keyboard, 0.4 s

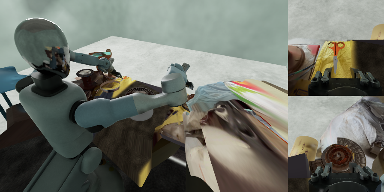R 344 653 1017, 52 71 48, 68 0 -74, 42. L -234 782 1402, 33 76 56, 86 0 -50, 46. Camera 841, 0 58 81, 100 0 0

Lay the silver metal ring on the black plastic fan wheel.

L> a7 r1 s58 i1 q1
